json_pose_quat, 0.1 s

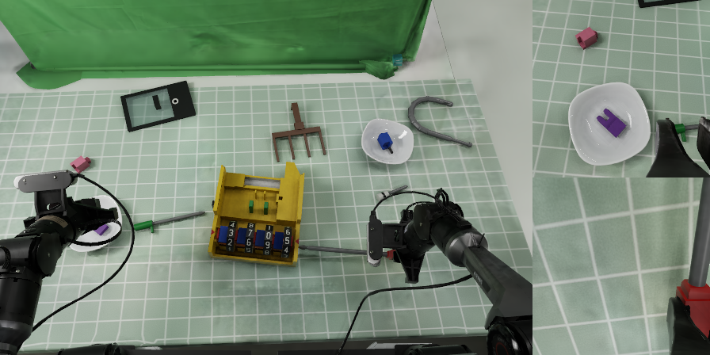R 213 -285 43, 0 -3 -100, 100 -9 0, 18. L 264 325 197, 64 8 -76, 12 -99 0, 23. Camera -1 -1 860, 44 0 -90, 0 -100 0
{"right": {"position": [0.213, -0.285, 0.043], "rotation": [0.008, 0.737, 0.675, -0.010], "gripper": 0.018}, "left": {"position": [0.264, 0.325, 0.197], "rotation": [0.019, -0.937, -0.058, -0.344], "gripper": 0.023}}

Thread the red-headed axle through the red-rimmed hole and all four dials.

{"right": {"position": [0.216, -0.268, 0.044], "rotation": [0.000, 0.743, 0.670, -0.002], "gripper": 0.000}}
